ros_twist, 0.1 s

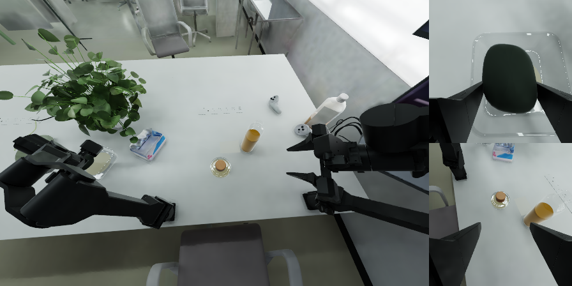R 107 -119 253, 24 63 -74, 95 -31 4, 71. L 212 674 70, 23 47 -85, 89 -45 0, 68. Camera -1 114 603, 46 -3 -88, -7 -100 0

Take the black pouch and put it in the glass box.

right_twist: {linear: {x: 0.000, y: 0.000, z: 0.000}, angular: {x: 0.00, y: 0.00, z: 0.00}}
right_gripper: {position: 0.071}
left_twist: {linear: {x: -0.004, y: -0.004, z: -0.014}, angular: {x: 0.00, y: 0.00, z: 0.00}}
left_gripper: {position: 0.063}
